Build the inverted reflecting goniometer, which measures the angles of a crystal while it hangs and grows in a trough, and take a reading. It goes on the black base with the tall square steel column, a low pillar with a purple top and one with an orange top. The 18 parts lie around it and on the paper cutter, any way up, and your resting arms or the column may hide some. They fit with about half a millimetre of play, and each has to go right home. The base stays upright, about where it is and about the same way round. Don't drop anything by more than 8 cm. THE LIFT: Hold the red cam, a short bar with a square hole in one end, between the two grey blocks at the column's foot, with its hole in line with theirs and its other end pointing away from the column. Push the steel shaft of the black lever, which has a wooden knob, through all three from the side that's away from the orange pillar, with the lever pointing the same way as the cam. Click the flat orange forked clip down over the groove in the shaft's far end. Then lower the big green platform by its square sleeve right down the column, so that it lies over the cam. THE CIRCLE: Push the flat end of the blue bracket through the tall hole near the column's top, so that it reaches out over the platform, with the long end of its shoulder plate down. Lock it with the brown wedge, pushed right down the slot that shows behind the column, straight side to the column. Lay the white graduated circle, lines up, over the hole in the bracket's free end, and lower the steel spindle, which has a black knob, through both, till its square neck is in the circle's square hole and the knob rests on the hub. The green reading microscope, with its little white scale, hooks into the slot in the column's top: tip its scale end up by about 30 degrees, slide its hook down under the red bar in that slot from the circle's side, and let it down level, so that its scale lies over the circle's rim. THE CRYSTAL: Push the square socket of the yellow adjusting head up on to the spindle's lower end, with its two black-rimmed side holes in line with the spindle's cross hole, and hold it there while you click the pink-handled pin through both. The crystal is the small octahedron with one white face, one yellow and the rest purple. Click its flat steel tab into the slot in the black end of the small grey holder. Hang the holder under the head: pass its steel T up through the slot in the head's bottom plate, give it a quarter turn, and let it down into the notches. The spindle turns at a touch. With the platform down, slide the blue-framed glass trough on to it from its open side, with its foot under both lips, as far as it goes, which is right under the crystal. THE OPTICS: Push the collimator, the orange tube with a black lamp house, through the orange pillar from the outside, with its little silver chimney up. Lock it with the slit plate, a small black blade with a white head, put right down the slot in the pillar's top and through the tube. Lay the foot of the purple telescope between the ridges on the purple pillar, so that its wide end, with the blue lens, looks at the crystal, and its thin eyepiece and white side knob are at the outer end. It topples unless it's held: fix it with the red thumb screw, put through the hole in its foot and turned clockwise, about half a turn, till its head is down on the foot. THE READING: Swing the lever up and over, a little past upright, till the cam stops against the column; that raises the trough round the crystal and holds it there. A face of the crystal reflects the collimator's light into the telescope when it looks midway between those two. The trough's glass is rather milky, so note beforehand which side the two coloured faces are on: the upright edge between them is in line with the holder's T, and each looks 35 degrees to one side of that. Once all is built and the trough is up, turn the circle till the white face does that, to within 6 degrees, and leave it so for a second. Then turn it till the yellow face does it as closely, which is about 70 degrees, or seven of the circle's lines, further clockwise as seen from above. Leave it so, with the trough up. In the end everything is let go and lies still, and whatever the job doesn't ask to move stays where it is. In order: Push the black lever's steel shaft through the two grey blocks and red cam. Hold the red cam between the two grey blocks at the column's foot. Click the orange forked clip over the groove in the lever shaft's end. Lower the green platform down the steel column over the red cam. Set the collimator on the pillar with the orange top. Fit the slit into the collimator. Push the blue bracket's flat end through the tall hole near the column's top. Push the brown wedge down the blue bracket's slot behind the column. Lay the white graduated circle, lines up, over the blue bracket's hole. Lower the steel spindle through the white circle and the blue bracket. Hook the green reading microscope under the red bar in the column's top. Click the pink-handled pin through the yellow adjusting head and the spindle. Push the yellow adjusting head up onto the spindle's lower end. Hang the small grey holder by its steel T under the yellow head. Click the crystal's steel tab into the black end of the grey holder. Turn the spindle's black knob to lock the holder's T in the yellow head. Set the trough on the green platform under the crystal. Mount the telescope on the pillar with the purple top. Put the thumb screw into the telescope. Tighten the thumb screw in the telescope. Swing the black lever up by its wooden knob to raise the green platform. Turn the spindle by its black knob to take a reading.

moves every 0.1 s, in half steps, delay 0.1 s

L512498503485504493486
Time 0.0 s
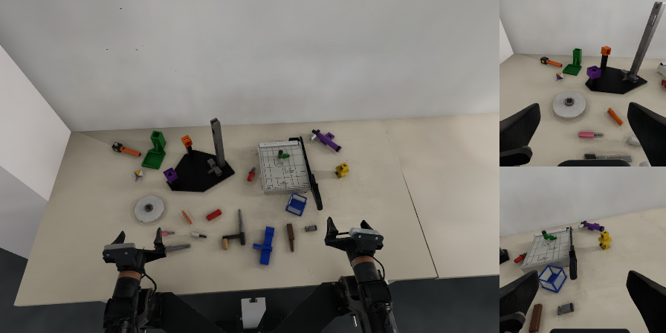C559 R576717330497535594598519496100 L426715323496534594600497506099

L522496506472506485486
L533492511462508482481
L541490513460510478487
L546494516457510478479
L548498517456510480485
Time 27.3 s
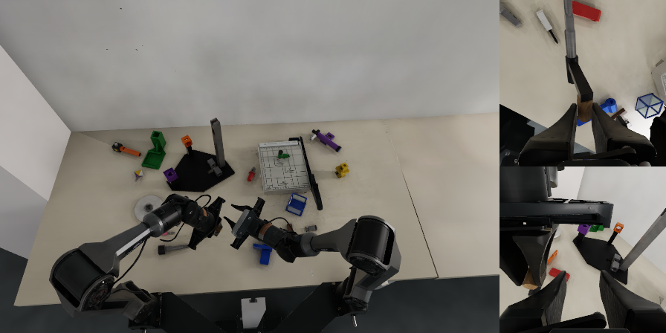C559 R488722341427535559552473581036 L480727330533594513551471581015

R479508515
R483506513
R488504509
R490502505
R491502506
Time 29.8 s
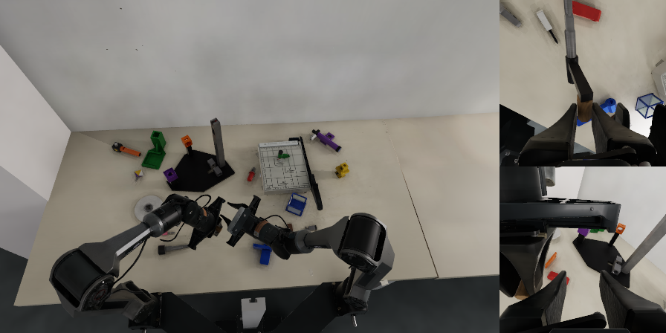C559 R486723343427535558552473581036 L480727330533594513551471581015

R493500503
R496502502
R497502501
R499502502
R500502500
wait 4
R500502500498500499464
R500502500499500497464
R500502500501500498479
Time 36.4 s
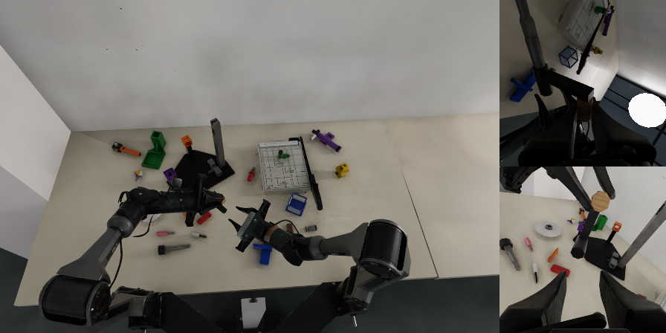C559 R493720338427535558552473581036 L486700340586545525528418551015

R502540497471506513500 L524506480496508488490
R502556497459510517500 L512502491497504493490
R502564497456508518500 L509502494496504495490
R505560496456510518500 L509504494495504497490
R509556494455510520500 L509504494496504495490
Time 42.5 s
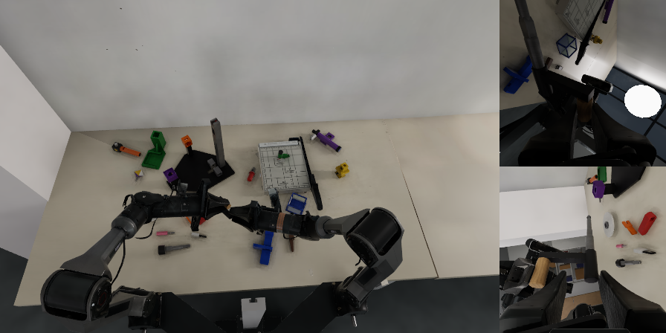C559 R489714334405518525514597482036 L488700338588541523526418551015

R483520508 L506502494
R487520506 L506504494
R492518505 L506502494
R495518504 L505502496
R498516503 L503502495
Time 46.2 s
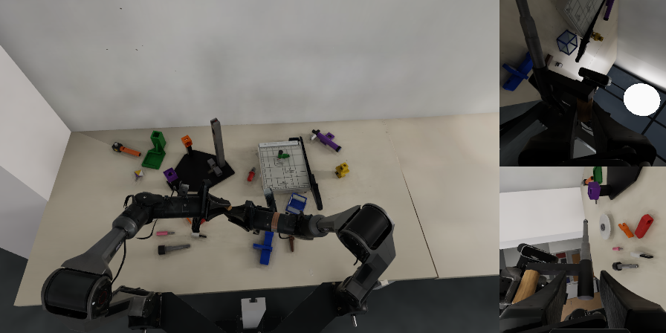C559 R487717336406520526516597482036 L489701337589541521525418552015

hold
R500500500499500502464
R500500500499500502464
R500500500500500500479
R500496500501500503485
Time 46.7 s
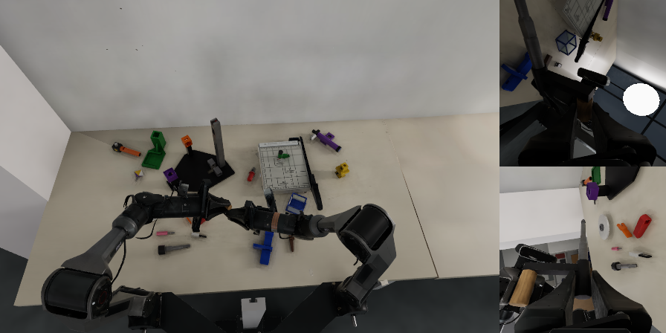C559 R487717336406521526516597481017 L489700337589540522525418552015

R500496500501500503485
R500496500501500503485
R500496500
R500496500
R500496500
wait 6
L500500500499500502514
L500500500499500502511
L500500500500500500508
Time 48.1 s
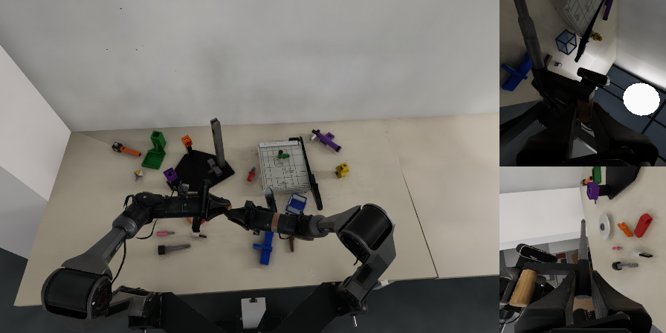C559 R487716335405519525514597481017 L489700337589541521525418552025

R502506501
R502506501
R500506500
R500506500 L487494499
R502506501 L476490497
R502506501 L473486495
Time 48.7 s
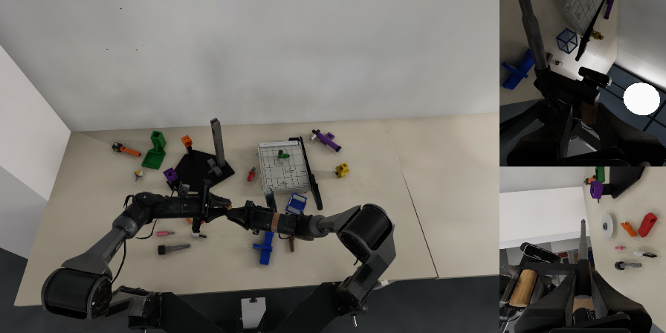C559 R487716335405519526514597482017 L489700337589540521525418552025

R502506501 L479488496
R502506501 L482490496
R502506501 L480490497
R502506501 L480488497
R502506501 L480488497
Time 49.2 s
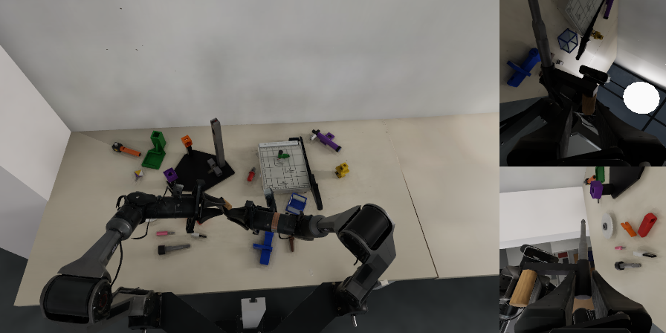C559 R487716335405519526514597482017 L485698336589540520525418552025

R502504501 L480488497
L482488499
L488490500
L492492502
L493492503
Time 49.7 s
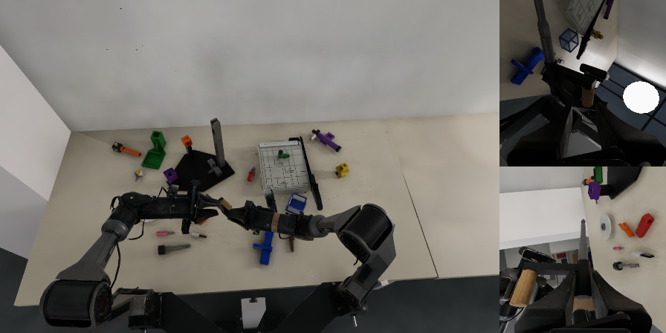C559 R487717335405520526515597481017 L483697335589540520525419552025

L495492504
L495492504
L495492504
L495494504
L495494504
L495492504
L495492504
L495492504
L497494505
L497492505
L498494503
L498494503
R501506514513504494490 L497494505
R503512530527508486490 L497494505
R505516543539512482490 L497494505
R505518550543512479490 L498496503
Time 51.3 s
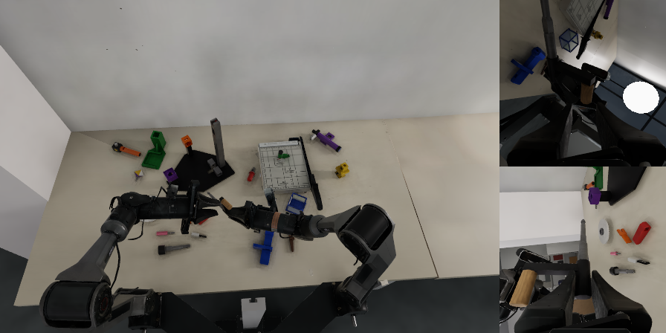C559 R488718339407522531520598491017 L482697335589540520525419552025

R505522550542512477490 L498496503
R506526548541512476490 L498496503
R507528546540510473490 L498496503
R508528545538510472490 L498496503
R509528543538508469490 L498496503
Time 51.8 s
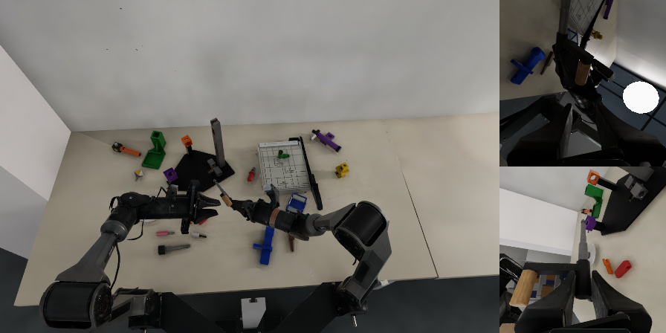C559 R490723348414526544537592516017 L482697335589540520525418552025

R511528544536508468490 L498496503
R511530540537508466490 L498496503
R511532540535506465490 L498498503
R514532539533506464490
R515532537532506463490
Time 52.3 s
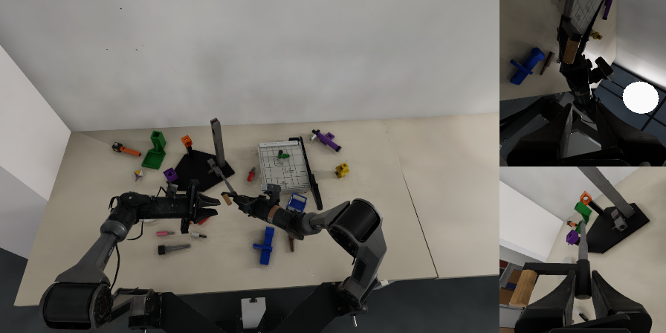C559 R493728355423532554555576533017 L482697335589540520525418552025

R516534535530504462490
R515534533531502460490
R516536531529502459490
R517536529528502458490
R518536528526500457490
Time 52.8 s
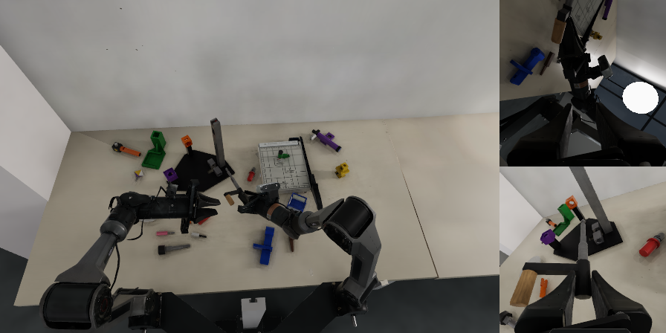C559 R499735362435540564575548547017 L482697335589540521525418552025

R519536526523500458490
R520538524522498457490
R520538521520498456490
R521540520518496455490
R522540518516494454490
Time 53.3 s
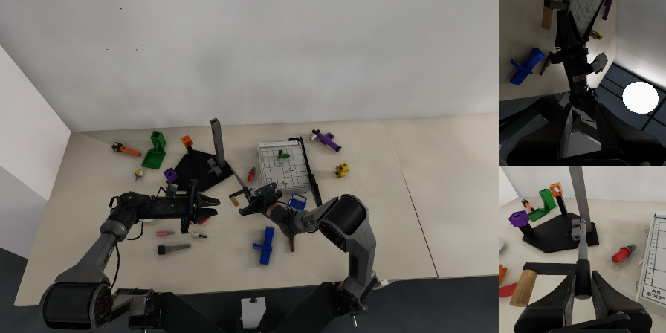C559 R504740366445547570583519552017 L482697335589540521525418552025

R513530513513496468490 L484508504508504510500
R505518508506498483490 L470514507517508515500
R498510503501500494490 L472532511526514523500
R495506501 L483548513528518527500
R495506501 L491558515529522529506
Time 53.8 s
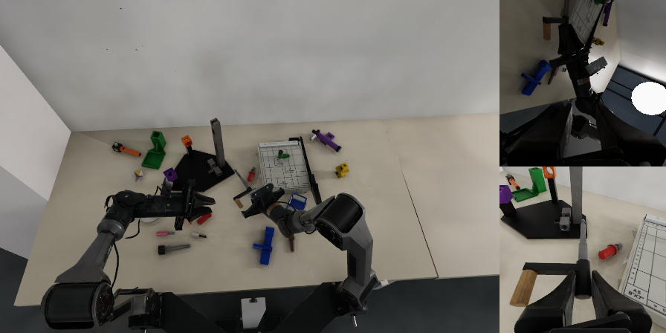C559 R507744368452551571584502555017 L477700337586547522536416540025

R495504501 L490564520531522530506
R495504501 L491564518531524530505
R495504501 L492564516531526530500
R493504503 L493562515531528530500
R495504504 L492562514531528530500
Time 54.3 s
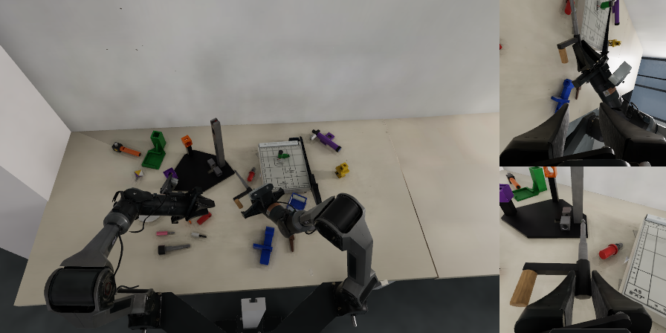C559 R507744368452551571584502555017 L475712340578559521558419514033

R496504502 L492560514528530531500
R496504502 L490560513528530531500
R496504502 L491558511526530530500
R496504502 L489558510526532530500
R496504502 L490556508525534529500
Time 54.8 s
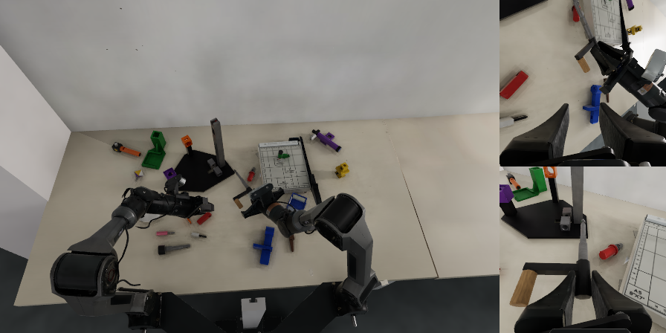C559 R506744368452551571584502555017 L473722343568570520573433486033

R496504502 L490556508525534529500
R496504502 L491554506525534529500
R496506502 L490554508525536529500
R497506501 L490552505523536528500
R497504501 L490552505523538528500
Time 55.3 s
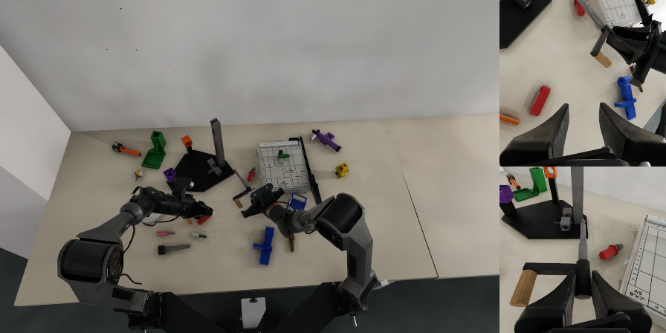C559 R506744368452551571584502555017 L470732345558579519577453457033

R497504501 L490550505521538527500
R497504501 L491550504521538527500
R497504501 L491548504521538527500
R497504501 L491546504519538526500
R497504501 L495534501512528519500
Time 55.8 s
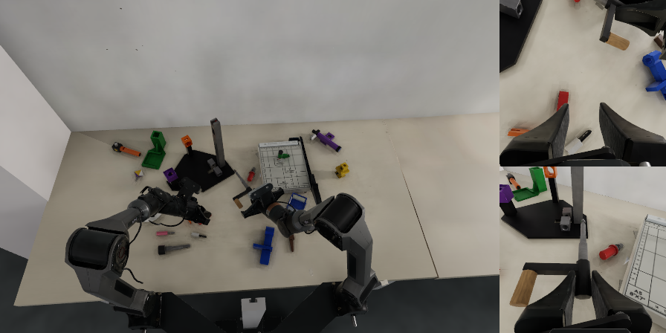C559 R506744368452551571584502555017 L467741347548586519570476432033

R497504501 L496532500510526518500
L496530500508524517500
L496530500510526515500
L498524499507518511500
L498522499507518511500
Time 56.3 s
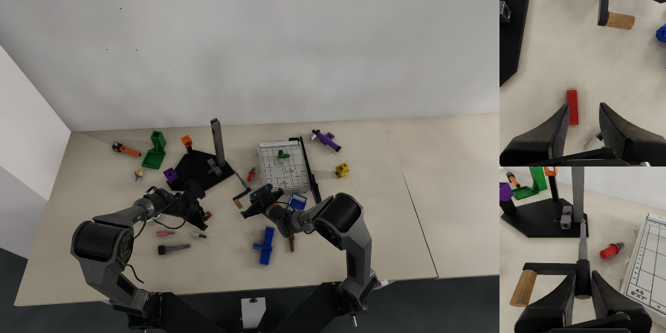C559 R506745368452552571584502555017 L466745348542589518560488421033

L499524497506518513500
L498526496506520513500
L498528496506522513500
L499522497504516509500
L501516494500510507500
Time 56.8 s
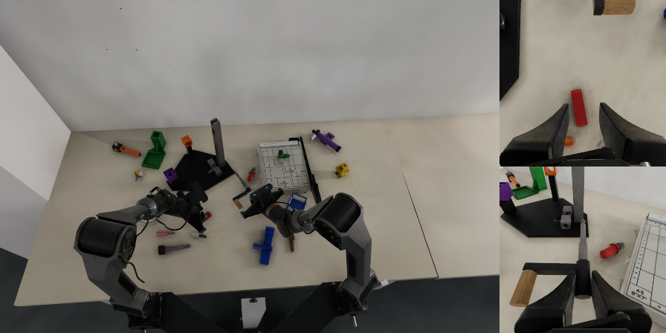C559 R506745368452552571584502555017 L465748349538591519551497414033

L502512492498504503500
L502510492
L503510495
L503510495
L503510495
L503508495
L503508495
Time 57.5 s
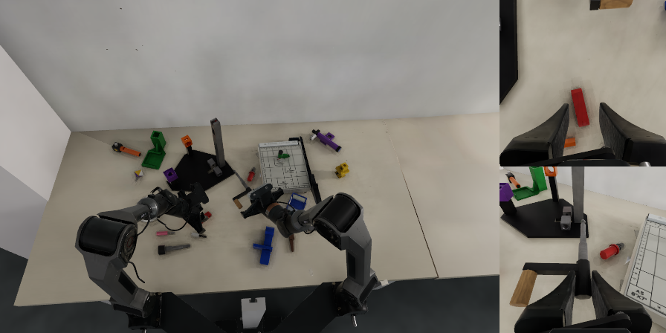C559 R506745368452551571584502555017 L464748349537591519549498413033

L503508495
L503506495
L503506495
L501506494
L501506494
L500506496
L500506496
L500506496
L500506496
L501506494
L500506496
L502504497
L502504497
L502504497
L502502497
L502502497
hold
L502502497
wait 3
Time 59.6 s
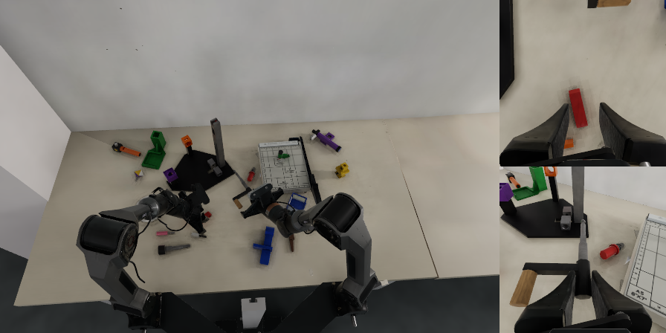C559 R506745368452551571584502555017 L465749348537591518549497413033

hold
L474500512506492513500
L449498525512482523500
L430494537519476530500
L422488544525472529500
L427484542529474522500
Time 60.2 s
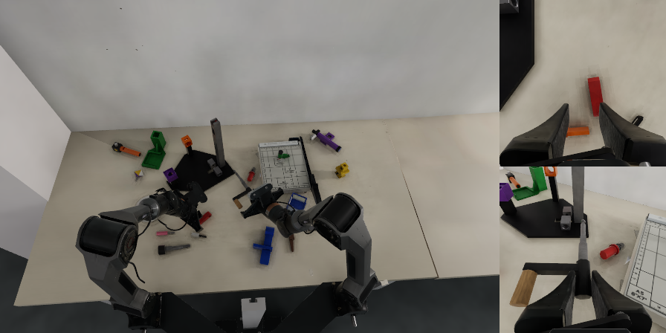C559 R506745368452551571584502555017 L457750352523594526557508418033

L435482542530476516500
L449480537531480507500
L460480534529482502500
L481480524524488491500
L496482514521494485500
